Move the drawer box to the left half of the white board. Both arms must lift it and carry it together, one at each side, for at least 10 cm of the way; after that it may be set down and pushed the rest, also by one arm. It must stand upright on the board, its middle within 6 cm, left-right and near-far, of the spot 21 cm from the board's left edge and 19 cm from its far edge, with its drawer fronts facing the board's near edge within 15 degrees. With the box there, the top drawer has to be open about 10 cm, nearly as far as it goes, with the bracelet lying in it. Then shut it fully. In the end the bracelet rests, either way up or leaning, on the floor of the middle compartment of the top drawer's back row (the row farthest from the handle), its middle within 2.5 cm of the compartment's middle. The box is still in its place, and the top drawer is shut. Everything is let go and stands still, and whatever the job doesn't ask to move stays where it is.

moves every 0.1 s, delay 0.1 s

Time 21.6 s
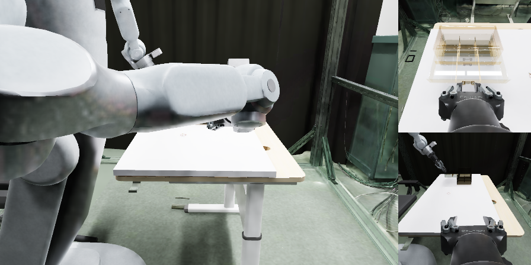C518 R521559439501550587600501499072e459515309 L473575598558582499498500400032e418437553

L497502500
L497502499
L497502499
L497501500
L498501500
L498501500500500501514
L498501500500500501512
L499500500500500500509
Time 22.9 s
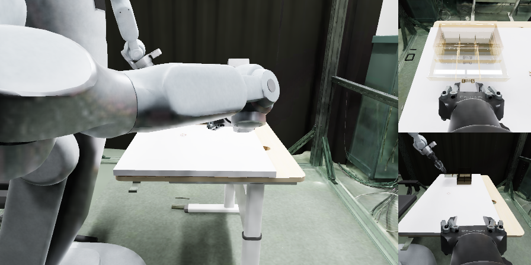C518 R521559439501550587600501499072e459515309 L472576597557582499498499400042e418436553

L496488500
L490480497
L487475494
L490480485500500502500
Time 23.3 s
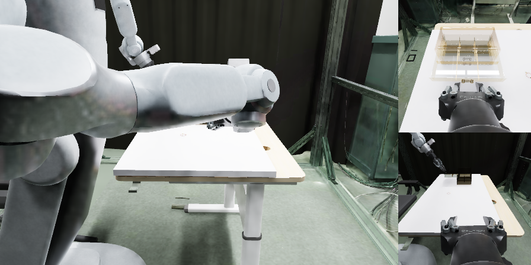C518 R521559439501550587600501499072e459515309 L469570597557582499498500400042e418431551

L495489476500500504500
L499498458499501507500
L501501448499501508500
L504502438498500508500
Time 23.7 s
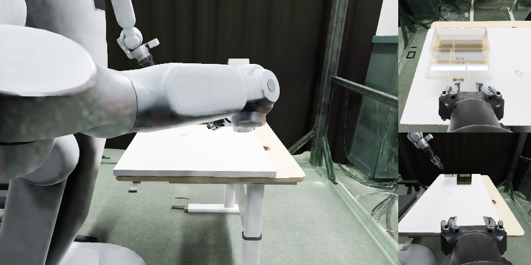C518 R521559439501550587600501499072e459515309 L467566587551586500498501400042e419421546

L504504434498500509500
L509508433498501510500e519482487
L513512435499501511500e521489492
L519518439499501511500
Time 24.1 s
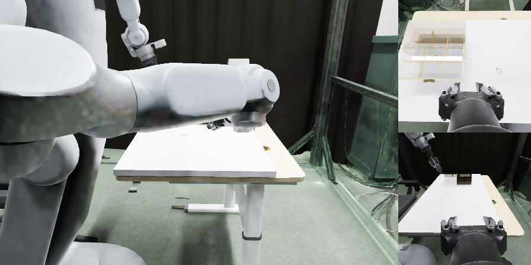C518 R521559439501550587600501499072e459515309 L470568564539592500499501400042e424413541

L523521442498501510500
L526524448499501509500
L528525453499501509500
L525522461499500507500
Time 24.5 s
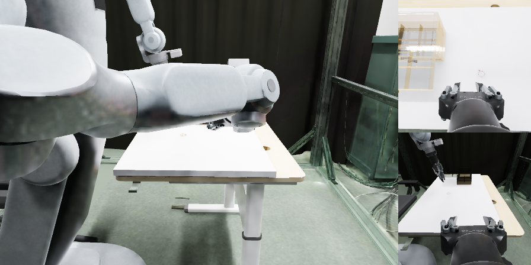C518 R521559439501550587600501499072e459515309 L479577543524597500498501400042e428419545

L522518470499500505500e505536516
L512521483499500504500e504534514
L508525492
L502521499
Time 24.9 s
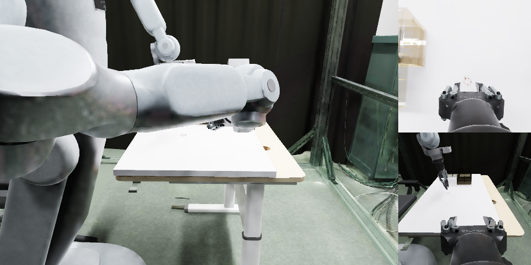C518 R521559439501550587600501499072e459515309 L486586532518598499498499400042e429433551

L501515500
L501507502
L499503502
hold
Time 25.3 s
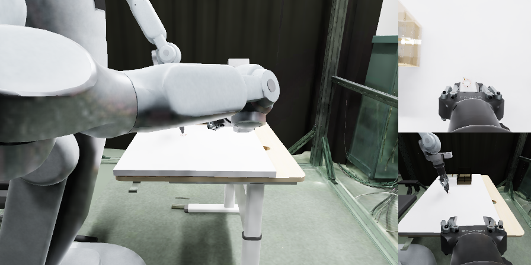C518 R521559439501550587600501499072e459515309 L486591532517598499498499400042e428441554

hold
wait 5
L500502500
L500504500
L501505500
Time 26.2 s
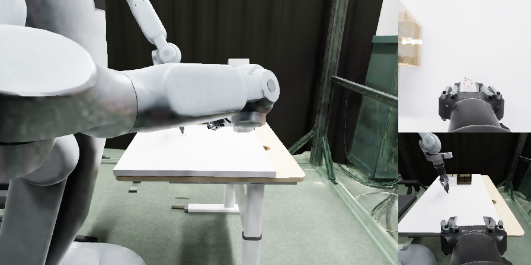C518 R521559439501550587600501499072e459515309 L486591532517599499498499400042e428442554

L501505501
L501504501
L501505501
L502503501
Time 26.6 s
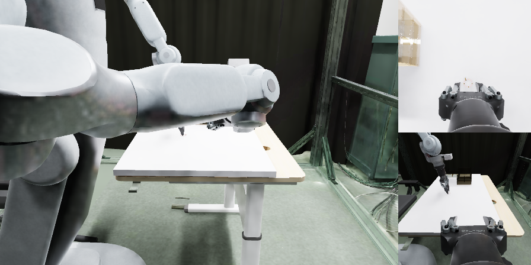C518 R521559439501550587600501499072e459515309 L486593532517599499498499400042e427444555

L501502500
L501502500
L500503500
L501503500
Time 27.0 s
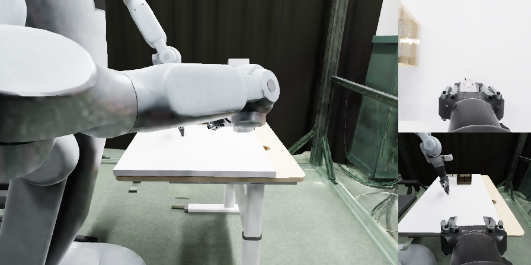C518 R521559439501550587600501499072e459515309 L486594532517599499498499400042e427446555

L501503500
L501503500e504502500
L500500500
hold
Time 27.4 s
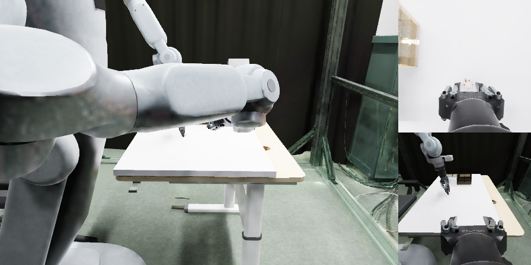C518 R521559439501550587600501499072e459515309 L486595532517599499498499400042e427446555

L500499500
hold
hold
hold
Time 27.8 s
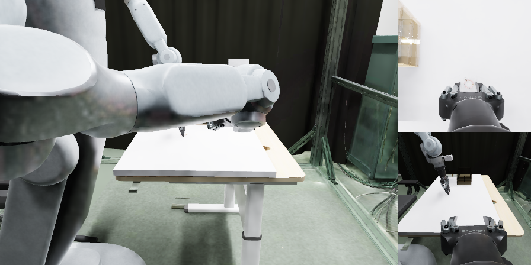C518 R521559439501550587600501499072e459515309 L486595533517599499498499400042e428445555

hold
L500500499500501500474
L500500499500501500474
L500500499500500500481
L500500499500500500490
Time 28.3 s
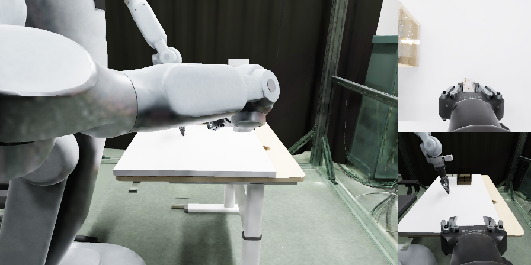C518 R521559439501550587600501499072e459515309 L486595533517599499498499400027e428445555

L500500500500500500490
L500500500500500500490
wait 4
L500495502
L500489503
L502476507
L502465510
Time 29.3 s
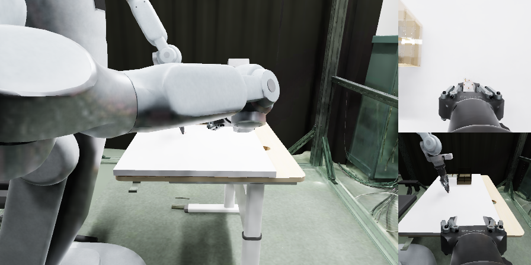C518 R521559439501550587600501499072e459515309 L486591533517599499498499400027e429440553

L503461523
L501462531
L503464545
L505465552
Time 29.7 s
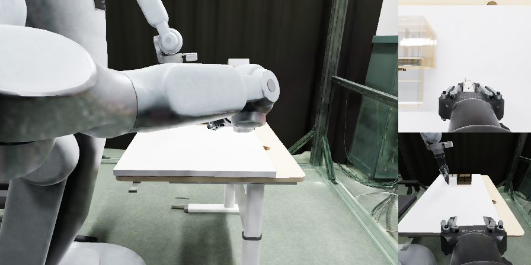C518 R521559439501550587600501499072e459515309 L487576542517599498497498400027e432423546

L506473561e504481488
L508479564e506493494
L508489567
L509495568
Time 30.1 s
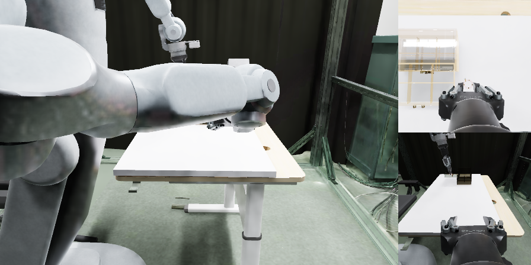C518 R521559439501550587600501499072e459515309 L490567563517599498497498400027e433417542

L508500565
L510499563
L508501552
L507501543
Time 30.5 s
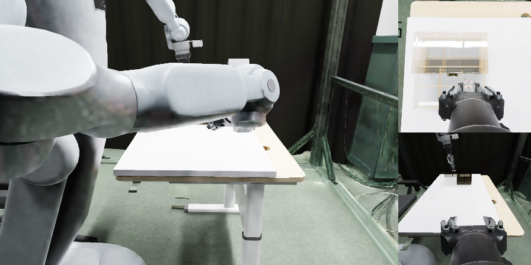C518 R521559439501550587600501499072e459515309 L493567586517599498497498400027e435425547

L505501528
L503500520e507508502
L502500509e507502500
L501499504
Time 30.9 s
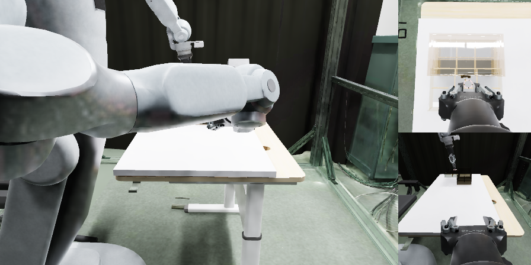C518 R521559439501550587600501499072e459515309 L494568596517599499498499400027e437431549

L502498501
hold
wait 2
L500504501
L499509502
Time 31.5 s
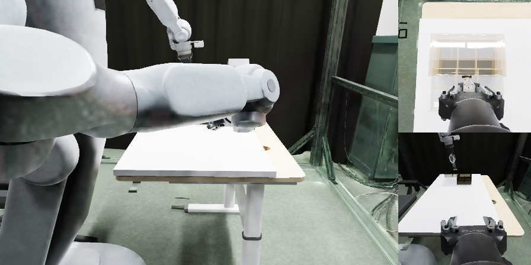C518 R521559439501550587600501499072e459515309 L494568597517599499498499400027e438431549

L500514501
L503515502
L505513501
L506512501
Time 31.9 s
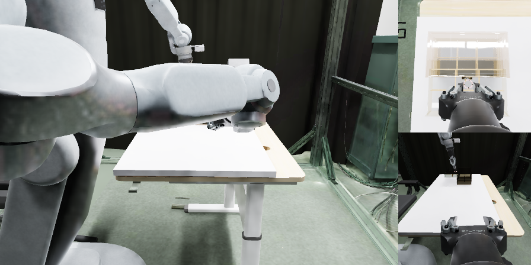C518 R521559439501550587600501499072e459515309 L495573597517598499498499400027e438435551

L504509501
L501506502
L499503502e505500499
L499501501e505498498
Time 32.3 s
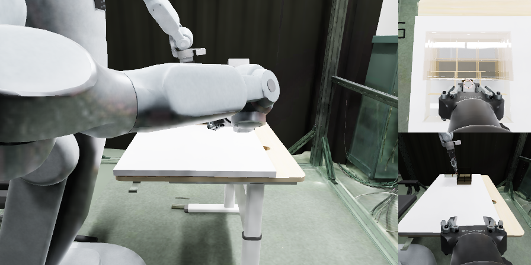C518 R521559439501550587600501499072e459515309 L496576597517598499498499400027e438438552

hold
hold
hold
hold
L499501500500500500514
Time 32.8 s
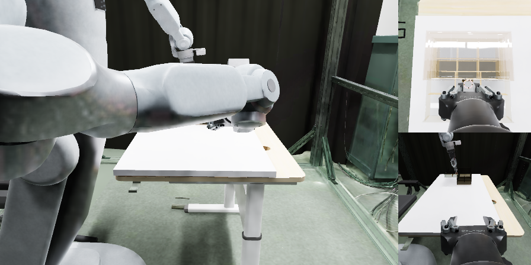C518 R521559439501550587600501499072e459515309 L496576597517598499498499400027e439438551

L499501500500500500509
L498493500500500500506
L497486500
L495475500
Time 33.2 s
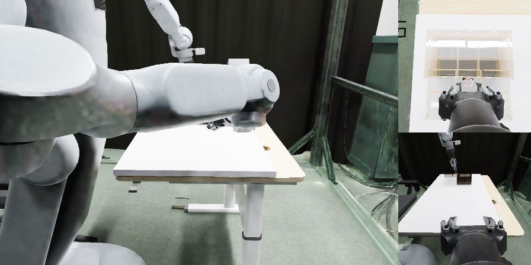C518 R521559439501550587600501499072e459515309 L495575598517599499498500400035e439436551

L490469499
L489475499
L491484498
L495494497
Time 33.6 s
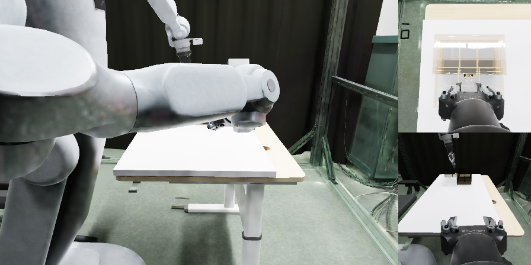C518 R521559439501550587600501499072e459515309 L492564598517599500498500400035e438428547

L500497498
L501499498
hold
hold
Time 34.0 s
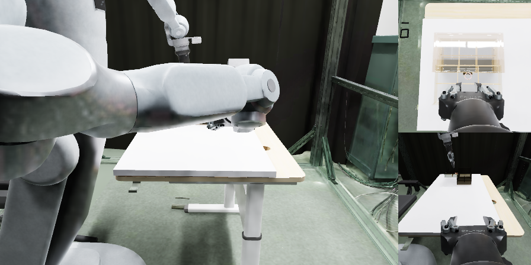C518 R521559439501550587600501499072e459515309 L491563598517599499498500400035e437426547

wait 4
L496501500500500498500
L491501500500500495500
L478503501500500490505
L468505500500500486505
L456508499499499484510
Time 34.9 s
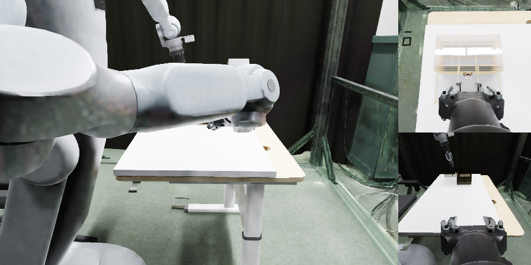C518 R521559439501550587600501499072e459515309 L488563598530596499497500400037e433424547

L454507497499499482507
L458508498499499485508
L466509498499500488505
L480515500499500492500
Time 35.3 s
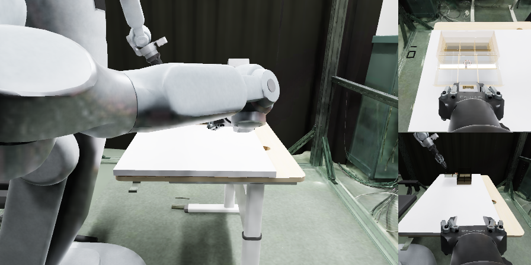C518 R521559439501550587600501499072e459515309 L472565598552585498497500400047e425426549

L487523502500499496500
L500523502
L504522502
L515512502
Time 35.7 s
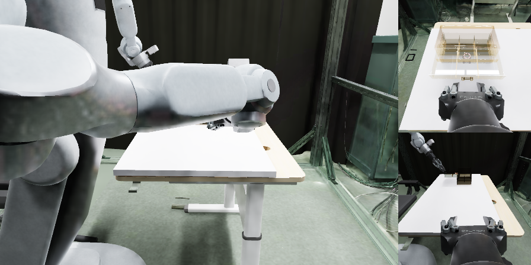C518 R521559439501550587600501499072e459515309 L469573597557582498498499400049e423433552

L521506501
L531500502
L535501501
L538500500
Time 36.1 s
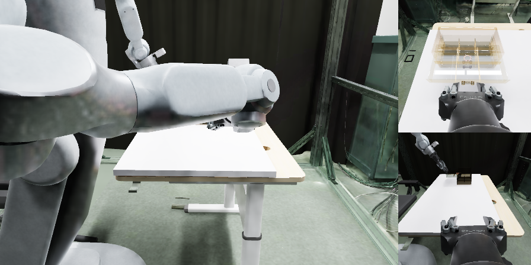C518 R521559439501550587600501499072e459515309 L478575597557582498498499400049e423437553

L538500500
L535499501
L533499501
L523499502
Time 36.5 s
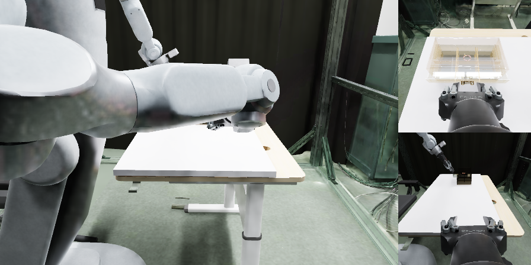C518 R521559439501550587600501499072e459515309 L492576597557582498498499400049e422439554

L516499502
L510500502
L510500501
L506500501
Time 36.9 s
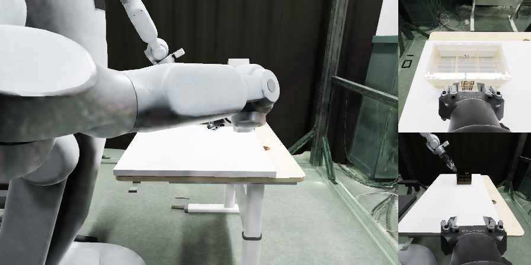C518 R521559439501550587600501499072e459515309 L498575597557582498498499400049e422442554

L503500501
L501500502
L501499502
hold
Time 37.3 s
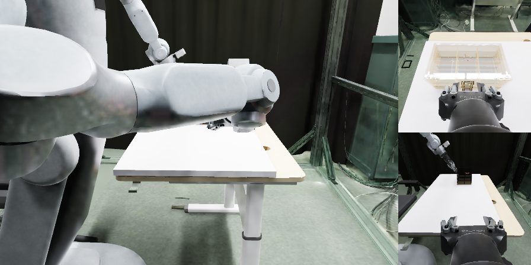C518 R521559439501550587600501499072e459515309 L499576597557582498498500400049e422442554

hold
L497496501
L493492501
L481485500
L472480498
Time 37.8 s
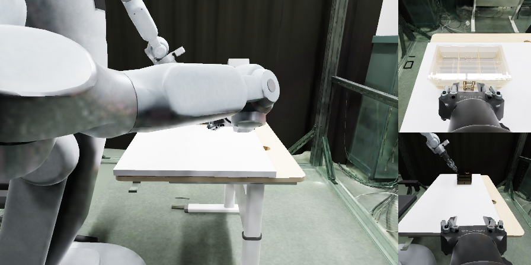C518 R521559439501550587600501499072e459515309 L498573598558582499498500400049e422439554

L470479499
L473481497
L480488497
L486493498
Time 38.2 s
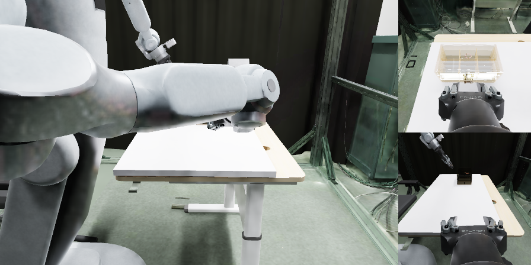C518 R521559439501550587600501499072e459515309 L488564598557582499498500400049e423430550

L493498497
L496500498
L498501498
L498500499
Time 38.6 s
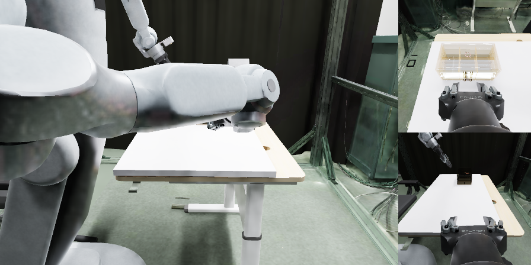C518 R521559439501550587600501499072e459515309 L486563598557582499498500400049e423428549

L499500499
hold
hold
hold
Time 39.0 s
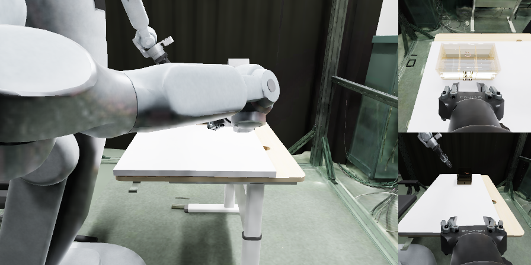C518 R521559439501550587600501499072e459515309 L485563598557582499498500400049e423427549

hold
hold
hold
hold
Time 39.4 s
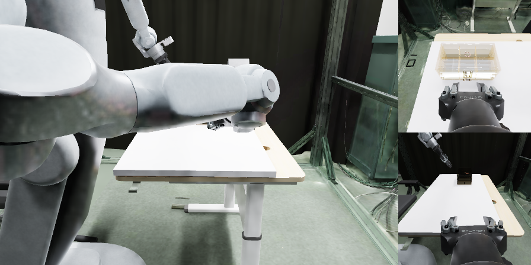C518 R521559439501550587600501499072e459515309 L485563598557582499498500400049e423427549

hold
hold
hold
hold
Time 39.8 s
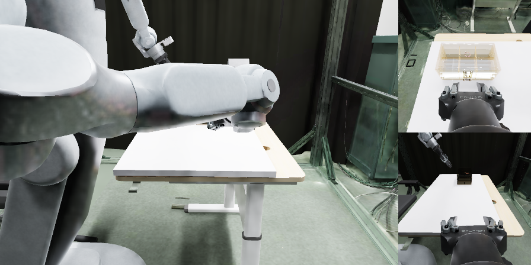C518 R521559439501550587600501499072e459515309 L485563598557582499498500400049e423427549

done
